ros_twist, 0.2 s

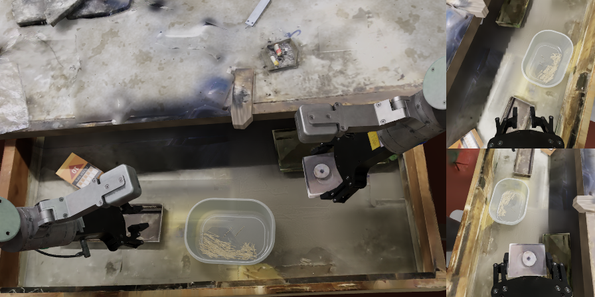R 393 -30 140, -11 59 -80, 98 18 0, 65. L 320 273 114, 29 -44 -85, -90 -42 -9, 23. Camera 145 1 845, 37 17 -91, 6 -99 -16

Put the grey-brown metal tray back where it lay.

right_twist: {linear: {x: 0.000, y: 0.000, z: 0.000}, angular: {x: 0.00, y: 0.00, z: 0.00}}
right_gripper: {position: 0.024}
left_twist: {linear: {x: -0.075, y: 0.102, z: -0.046}, angular: {x: 0.25, y: 0.16, z: -0.21}}
left_gripper: {position: 0.024}
